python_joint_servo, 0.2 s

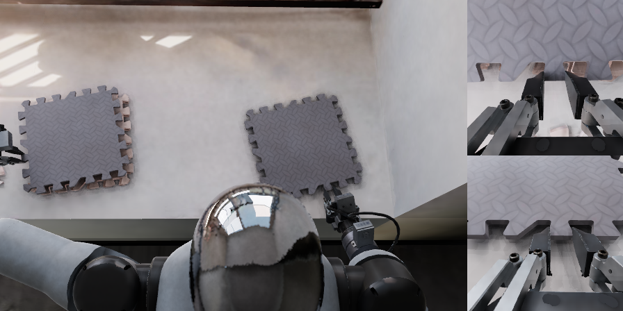R joints -116 66 35 117 15 -4 -7, 295 -251 19, 82 20 -53, 24 -97 0, 24. L joints 148 21 -63 -43 -53 -37 65, 372 635 51, 8 -37 -92, -97 -23 1, 24. Camera -20 21 1234, 32 0 -95, 1 -100 0
right.servo_j([-2.020, 1.155, 0.619, 2.049, 0.264, -0.067, -0.123])
right.gripper.move(0.024)
left.servo_j([2.588, 0.371, -1.096, -0.747, -0.932, -0.649, 1.131])
left.gripper.move(0.024)

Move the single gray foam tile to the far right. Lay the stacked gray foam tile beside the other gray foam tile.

right.servo_j([-1.918, 1.164, 0.607, 2.029, 0.280, -0.141, -0.098])
right.gripper.move(0.000)
left.servo_j([2.514, 0.336, -1.080, -0.861, -0.856, -0.600, 1.083])
left.gripper.move(0.000)
